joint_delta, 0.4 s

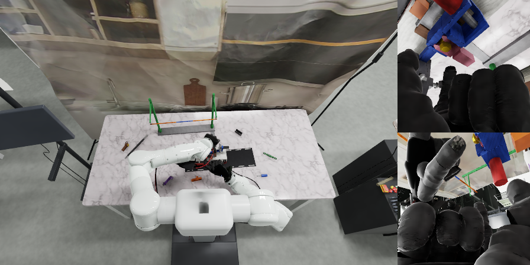R joints -89 -58 46 -78 -108 39 -67, 363 -40 151, 73 60 -32, -2 -45 -89, 43, tips -8 -134 202, -13 -176 193, -12 -132 120, 20 -127 119, 24 -145 107. L joints 24 -68 0 -97 34 39 -39, 449 -77 154, -18 -33 -92, 98 -7 -17, 43, tips -23 130 212, -14 178 198, -15 134 118, 3 130 110, 11 131 104. Camera -185 2 1382, 52 1 -85, -2 -100 -2

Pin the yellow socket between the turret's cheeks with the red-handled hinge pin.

R509484499525498511488503t500500500i500500500r500500500 L511500488500516495490502t500500500i500500500r500500500
